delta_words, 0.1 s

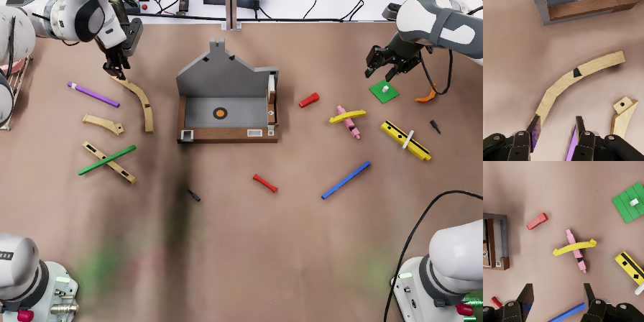R 397 887 720, -25 97 0, 97 25 3, 61. L -364 1004 823, 8 100 -6, -18 -5 -98, 44. Camera 1147, 1 89 45, 100 -1 0

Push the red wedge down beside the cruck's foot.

R left 3 away 2 tipaway 0 close 1 L right 5 down 31 away 18 tipaway 2 cw 14 tipleft 3 open 1
